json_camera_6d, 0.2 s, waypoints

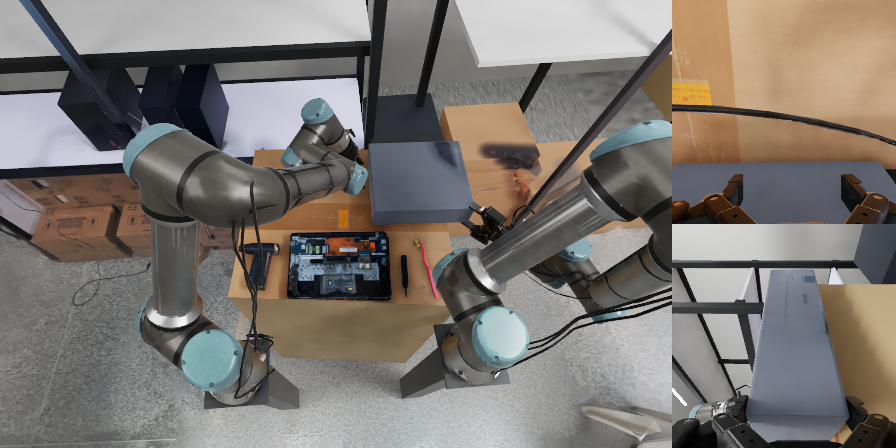R 400 -36 1127, -73 -59 34, 2 48 88, 87. L 82 -153 1175, 44 43 79, -2 -87 49, 88. Camera 1021, -2 -48 -88
{"right": {"position": [0.400, -0.036, 1.127], "rotation": [0.684, -0.648, 0.336, 0.021, 0.477, 0.879], "gripper": 0.087}, "left": {"position": [0.082, -0.153, 1.175], "rotation": [-0.899, 0.230, 0.373, -0.021, -0.873, 0.487], "gripper": 0.088}}

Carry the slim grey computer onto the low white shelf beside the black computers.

{"right": {"position": [0.397, -0.038, 1.128], "rotation": [0.683, -0.648, 0.336, 0.021, 0.477, 0.879], "gripper": 0.088}, "left": {"position": [0.082, -0.153, 1.175], "rotation": [-0.898, 0.230, 0.375, -0.020, -0.874, 0.486], "gripper": 0.088}}
